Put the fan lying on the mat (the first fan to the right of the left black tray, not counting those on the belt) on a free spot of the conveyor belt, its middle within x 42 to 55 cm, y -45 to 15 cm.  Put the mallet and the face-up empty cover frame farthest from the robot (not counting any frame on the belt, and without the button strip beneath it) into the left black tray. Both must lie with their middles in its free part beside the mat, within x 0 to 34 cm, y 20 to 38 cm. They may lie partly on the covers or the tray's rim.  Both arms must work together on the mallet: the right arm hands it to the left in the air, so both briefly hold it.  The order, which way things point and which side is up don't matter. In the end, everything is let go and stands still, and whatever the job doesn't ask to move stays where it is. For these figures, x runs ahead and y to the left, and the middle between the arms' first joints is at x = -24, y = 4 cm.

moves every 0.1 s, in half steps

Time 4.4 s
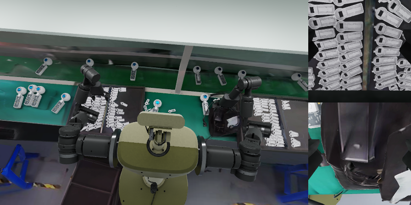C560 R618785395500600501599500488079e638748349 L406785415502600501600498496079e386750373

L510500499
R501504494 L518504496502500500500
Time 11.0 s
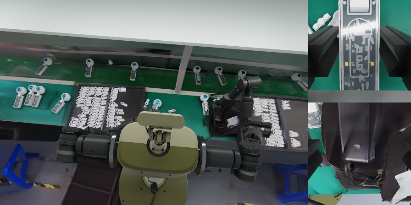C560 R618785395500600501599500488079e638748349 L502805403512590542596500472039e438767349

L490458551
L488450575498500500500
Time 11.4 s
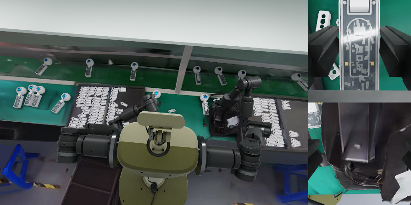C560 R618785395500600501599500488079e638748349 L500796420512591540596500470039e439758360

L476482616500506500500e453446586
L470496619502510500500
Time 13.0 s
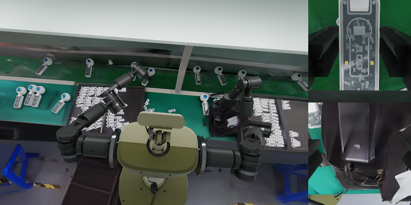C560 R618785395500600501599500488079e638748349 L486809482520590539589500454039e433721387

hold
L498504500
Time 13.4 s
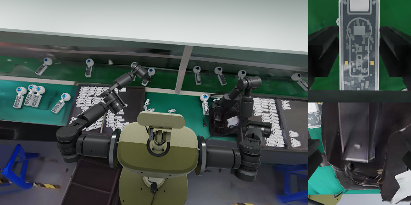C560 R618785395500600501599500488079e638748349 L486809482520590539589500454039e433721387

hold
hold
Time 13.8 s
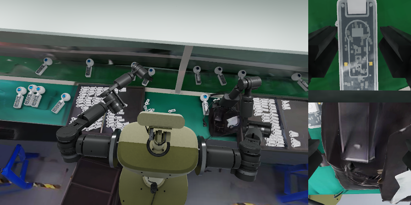C560 R618785395500600501599500488079e638748349 L488808482521590539589500454049e433721387

L498502500500500502515
hold
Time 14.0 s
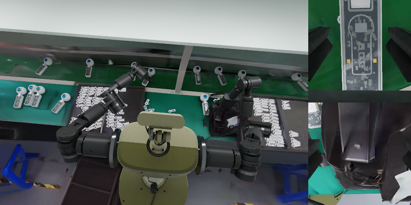C560 R618785395500600501599500488079e638748349 L486810481520590539589500454057e433721387

hold
hold
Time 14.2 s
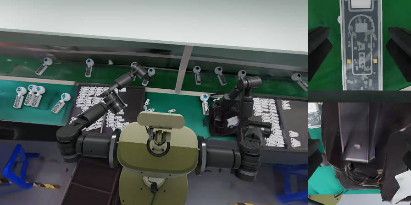C560 R618785395500600501599500488079e638748349 L486810481519590539589500454057e433722387

hold
L497482492
L493462487
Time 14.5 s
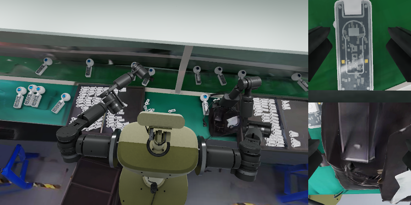C560 R618785395500600501599500488079e638748349 L488805481521590539588500453057e431724388

L491444463498500500500
L483432439494498502500
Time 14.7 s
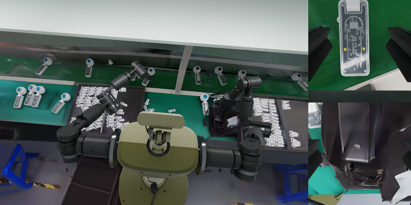C560 R618785395500600501599500488079e638748349 L486798476520590538589500454057e426727388

L490466408485498507495
L504502381475496512495e500504500
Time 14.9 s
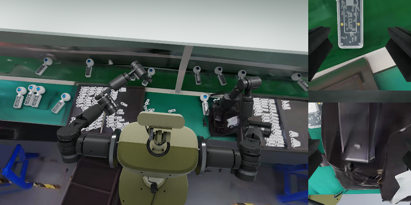C560 R618785395500600501599500488079e638748349 L485797465516593532590500456055e424729388

L509516371473494514495e512502497
L513516372475496512495
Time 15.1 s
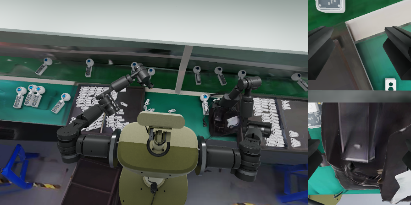C560 R618785395500600501599500488079e638748349 L486798451510597523591500458051e425729387

L513516389477496510495
L510516399479496510495
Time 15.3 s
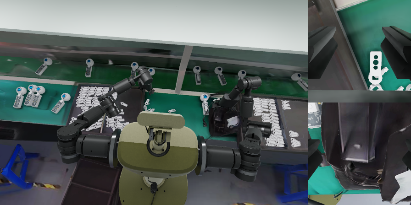C560 R618785395500600501599500488079e638748349 L487800439506599514592500460047e428731386

L508508429487498507495
L504506455492498505495
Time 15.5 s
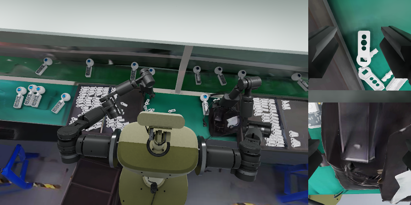C560 R618785395500600501599500488079e638748349 L488801432504599510592500460043e430732385

L502504478496498502495
L501502494498500500495
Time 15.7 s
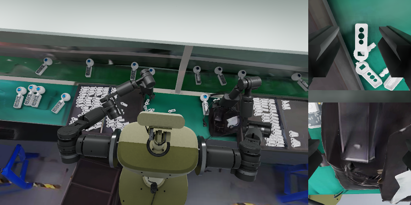C560 R618785395500600501599500488079e638748349 L488801430503600509592500461040e430732384

L500500500500500500495
L500500500500500500495
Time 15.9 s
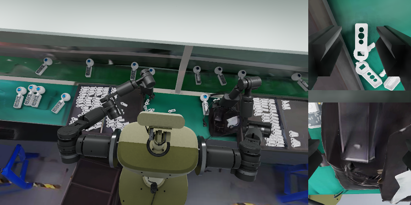C560 R618785395500600501599500488079e638748349 L488801430503600509592500461036e430732384

L500500500500500500495
L500500500500500500495
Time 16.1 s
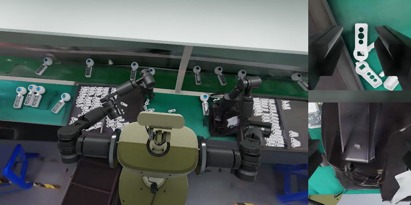C560 R618785395500600501599500488079e638748349 L488801430503600509592500461032e430732384

L500500500500500500495
hold
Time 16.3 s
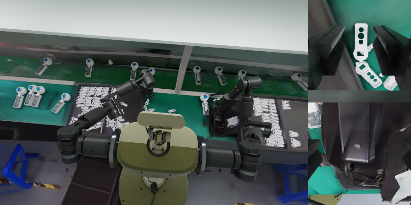C560 R618785395500600501599500488079e638748349 L488801430503600509592500461029e430732384

hold
hold
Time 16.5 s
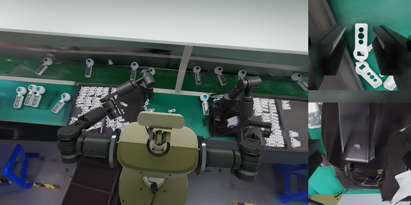C560 R618785395500600501599500488079e638748349 L488801430503600509592500461029e431732384

hold
L502506498494502502500
L504510498488502503500
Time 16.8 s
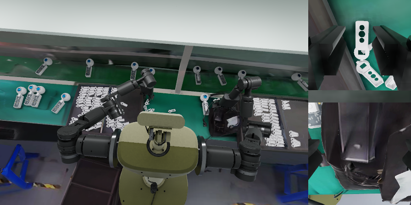C560 R618785395500600501599500488079e638748349 L488802430502600505592501460029e432731384

L506516499490502503500
L506524499490502503500
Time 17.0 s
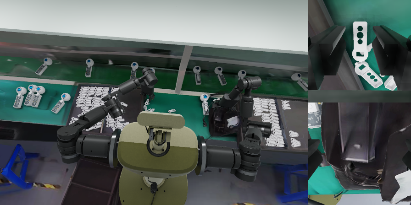C560 R618785395500600501599500488079e638748349 L489805430501600502591500459029e435728385

L504528498
L504526500
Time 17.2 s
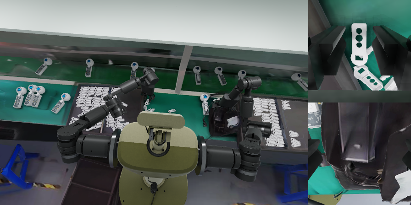C560 R618785395500600501599500488079e638748349 L489807430501600500591499459029e436727384

L502522500
L500518500
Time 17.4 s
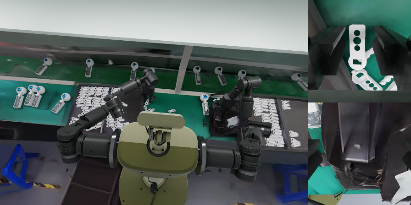C560 R618785395500600501599500488079e638748349 L489809430501600500591499459029e437728384

L500510500500500500495
L500504500500500500495e494494504
